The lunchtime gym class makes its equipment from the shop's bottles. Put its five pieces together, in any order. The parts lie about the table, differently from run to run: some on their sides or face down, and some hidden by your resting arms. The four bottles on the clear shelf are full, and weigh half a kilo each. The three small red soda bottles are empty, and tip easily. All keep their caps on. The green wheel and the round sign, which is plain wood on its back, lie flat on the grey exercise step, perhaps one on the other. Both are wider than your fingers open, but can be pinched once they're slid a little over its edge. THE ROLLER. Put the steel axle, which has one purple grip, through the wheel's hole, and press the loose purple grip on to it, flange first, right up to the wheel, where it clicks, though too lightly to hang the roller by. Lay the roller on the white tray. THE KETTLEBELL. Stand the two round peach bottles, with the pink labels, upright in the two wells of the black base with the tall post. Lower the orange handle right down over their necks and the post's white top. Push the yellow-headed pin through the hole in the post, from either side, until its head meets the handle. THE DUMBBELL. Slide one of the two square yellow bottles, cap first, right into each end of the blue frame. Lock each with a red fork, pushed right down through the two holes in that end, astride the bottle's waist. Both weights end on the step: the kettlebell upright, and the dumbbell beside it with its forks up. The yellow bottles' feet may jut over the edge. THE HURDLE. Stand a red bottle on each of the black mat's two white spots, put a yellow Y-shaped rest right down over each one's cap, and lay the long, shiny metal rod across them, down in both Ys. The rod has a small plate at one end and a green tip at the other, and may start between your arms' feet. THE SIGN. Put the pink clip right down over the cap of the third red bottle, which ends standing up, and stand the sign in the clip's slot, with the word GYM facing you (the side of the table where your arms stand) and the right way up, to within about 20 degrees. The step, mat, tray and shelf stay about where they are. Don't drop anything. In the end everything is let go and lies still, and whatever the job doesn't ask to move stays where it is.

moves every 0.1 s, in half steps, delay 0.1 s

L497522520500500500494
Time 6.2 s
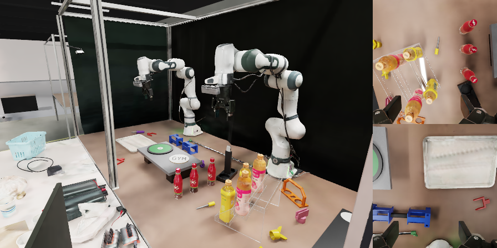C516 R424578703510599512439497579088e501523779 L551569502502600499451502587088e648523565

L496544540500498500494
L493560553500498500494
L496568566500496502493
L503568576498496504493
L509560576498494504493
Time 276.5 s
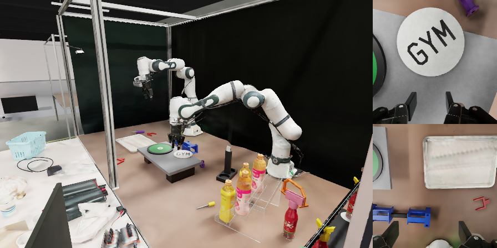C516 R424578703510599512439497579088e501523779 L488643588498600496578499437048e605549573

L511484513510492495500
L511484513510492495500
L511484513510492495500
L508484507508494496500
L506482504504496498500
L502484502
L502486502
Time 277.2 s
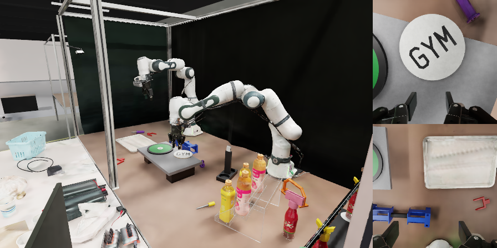C516 R424578703510599512439497579088e501523779 L489643590500600500579500439048e605548572

L502488504
L502488502
L502488502
L502488502
L502488502
L500492500
L500496500
hold
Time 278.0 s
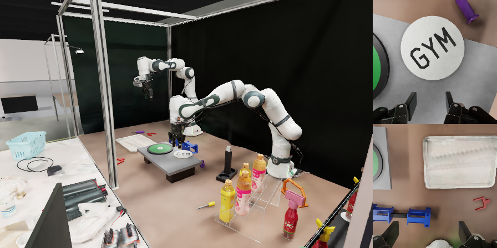C516 R424578703510599512439497579088e501523779 L489641590500600500579500439048e606548573

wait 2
L513476513492512506500
L528450526487524515500
L542444537479534521500
L556448537470544528500
L566466532464548528500
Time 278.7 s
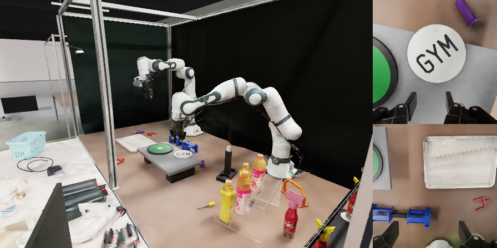C516 R424578703510599512439497579088e501523779 L490635596494600498575503434048e610543574

L568482528462548526500
L563494520461548524500
L555498517461548524500
L547500515461548524500
L543500517461548522500
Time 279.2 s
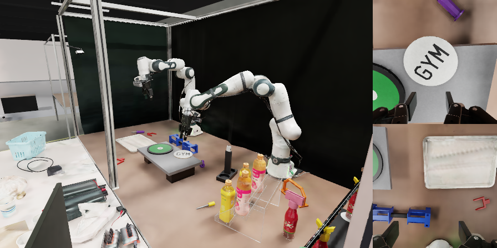C516 R424578703510599512439497579088e501523779 L500631603478596482555497417048e624532579

L539498520461546522500
L537496522461542522500
L536494524459540521500
L536494524459540521500
L534494524459540519500
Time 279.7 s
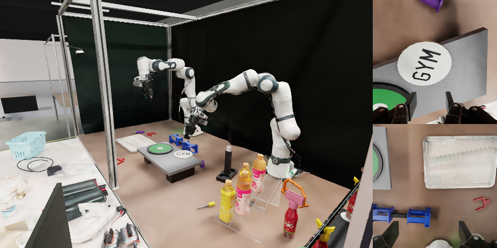C516 R424578703510599512439497579088e501523779 L506632607462586467534480408048e631528583

L534496526459540517500
L532498524457538515500
L534498524455538515500
L533498522453536513500
L534498524453534513500
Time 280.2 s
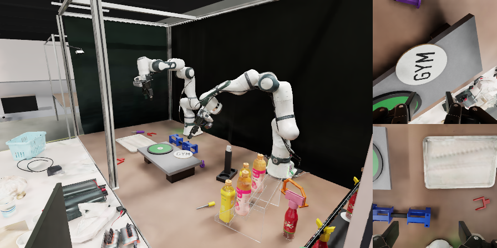C516 R424578703510599512439497579088e501523779 L511633612447573456516458411048e635527586

L534498526451532513500
L532500528451532511500
L530504530451530511500
L528512532450530509500
L524522535448528507500
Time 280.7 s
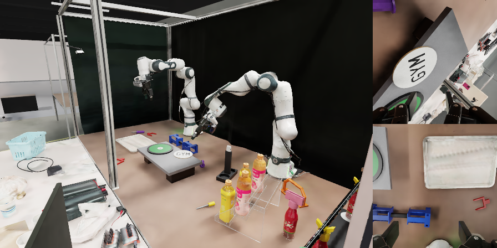C516 R424578703510599512439497579088e501523779 L517632615436555446506434426048e636527590

L520532539448528505500
L517544541448526505500
L513552541448524503500
L508562538446522501500
L504568536444522501500
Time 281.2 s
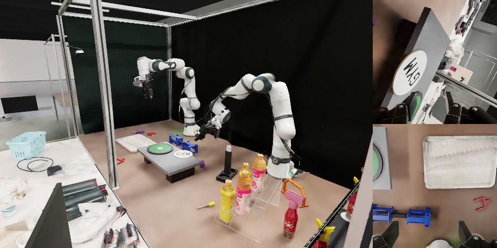C516 R424578703510599512439497579088e501523779 L523635618428533439502414450048e631531596

L500578536444520499500
L496586534442520498500
L488588535446516497500
L482584533454514497500
L478574531462512496500
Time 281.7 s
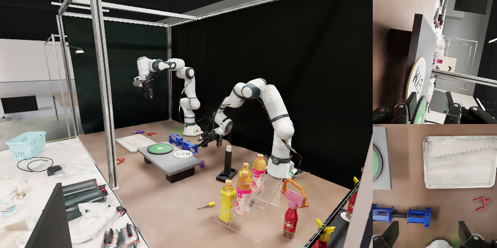C516 R424578703510599512439497579088e501523779 L527647620424512436502402479048e620541605

L478562529468510496500
L476550528474510496500
L478540527480510497500
L478534525484510497500
L479532525486510497500
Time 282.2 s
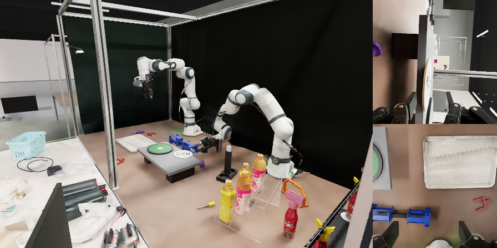C516 R424578703510599512439497579088e501523779 L527656620424504435502400492048e612551611

L479532525486510497500
L481534525486512497500
L481532525486512497500
L483528525488512495500
L483522525490510497500
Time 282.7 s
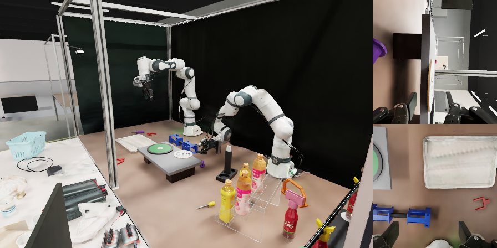C516 R424578703510599512439497579088e501523779 L526658620424502435502400495048e611554613

L483518525490510497500
L483516525490510497500
L485516525490512497500
L487518525490512497500
L487518525490512497500
L487518525490512497500
L487516523490512497500
L485516523490510497500
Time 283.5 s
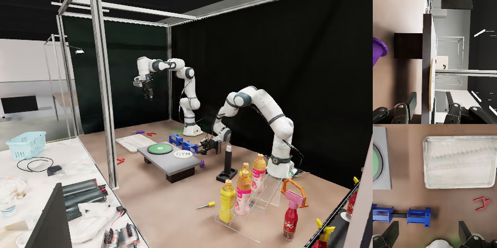C516 R424578703510599512439497579088e501523779 L526659621424502435502400496048e610555613

L489516519492508496500
L489514519494508496500
L489512517494508496500
L489510515494506496500
L491510515494506496500
L491510515494506496500
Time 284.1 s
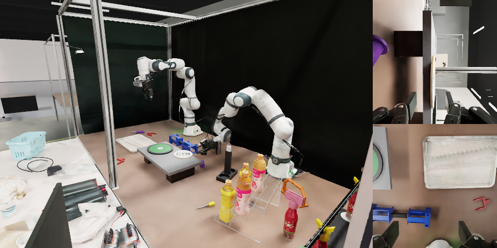C516 R424578703510599512439497579088e501523779 L525660622423501436501400497048e610556614

L491512515494506496500
L491512515494506496500
L491512515494506498500
L491512515496506498500
L491512515496506498500
L491512515496506498500
L491512515496506498500
L474510502494506498500
L459510486496506496500
L446508471
L444508465
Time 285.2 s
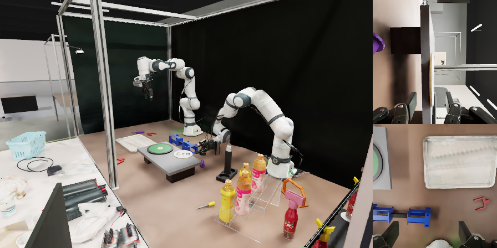C516 R424578703510599512439497579088e501523779 L522660621422499438502400500048e609557614

L454510473
L460510476
L467512480
L469512484
L473512486
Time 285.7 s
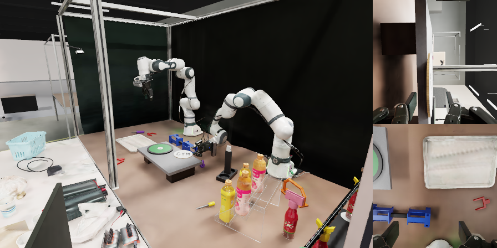C516 R424578703510599512439497579088e501523779 L515659616422498438502400500048e608557612

L475514485
L475514487
L479514489
L479514489
L479514489
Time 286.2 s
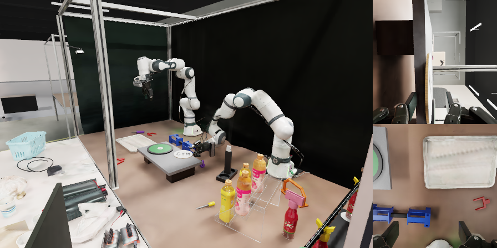C516 R424578703510599512439497579088e501523779 L512659613422498438502400500048e607557611

L481514491
L486514495
L490514497
L490514499
L492512498
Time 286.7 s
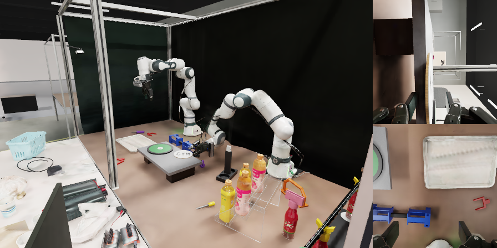C516 R424578703510599512439497579088e501523779 L510659612421499438501400500048e607557610

L494510498
L496508500
L496508500
L496508500
L496508500
L496508500
L496506498
L496504498
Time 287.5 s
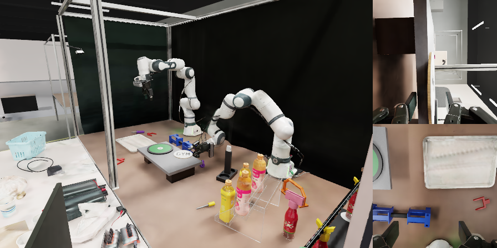C516 R424578703510599512439497579088e501523779 L509660612421500439500400500048e606557610

hold
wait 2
L502500504
L502500504
hold
hold
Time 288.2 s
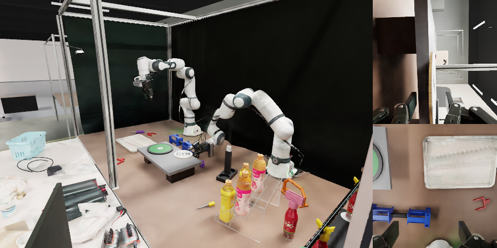C516 R424578703510599512439497579088e501523779 L509661612421501439499400499048e606557609

hold
hold
hold
L502500498498500502460
L502500498498500502460
L502500498498500502460
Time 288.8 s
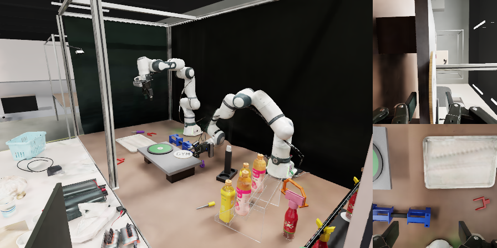C516 R424578703510599512439497579088e501523779 L509661612421501439499400499040e606557609

L500498498498500502467
L500496498498500502482
L502500498500500500493
L502500498500500500494
L502500498500500500494
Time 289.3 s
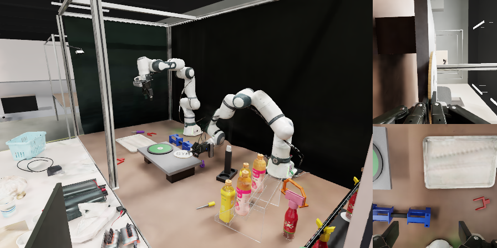C516 R424578703510599512439497579088e501523779 L509661612421500439500400500006e606557609

L502500498500500500494
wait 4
L502494498
L502488498
L502476500
L502464500
L502442500
L502420500
L504408498
L510404495
L516428493
L520452493
